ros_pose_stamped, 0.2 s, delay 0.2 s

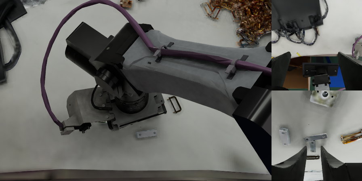R 220 -18 13, 0 -1 -100, 95 31 0, 25. L 270 305 306, 44 0 -90, 2 -100 1, 87. Camera 0 -2 703, 35 2 -94, 0 -100 -2
right_pose: {position: {x: 0.2205, y: -0.0185, z: 0.0131}, orientation: {x: 0.589, y: 0.808, z: -0.003, w: 0.001}}
right_gripper: {position: 0.0249}
left_pose: {position: {x: 0.2700, y: 0.3049, z: 0.3064}, orientation: {x: 0.974, y: 0.013, z: 0.227, w: 0.003}}
left_gripper: {position: 0.0870}

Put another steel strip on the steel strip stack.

right_pose: {position: {x: 0.2189, y: -0.0190, z: 0.0109}, orientation: {x: 0.589, y: 0.808, z: -0.003, w: 0.002}}
right_gripper: {position: 0.0000}
left_pose: {position: {x: 0.2701, y: 0.3050, z: 0.3066}, orientation: {x: 0.974, y: 0.012, z: 0.228, w: 0.002}}
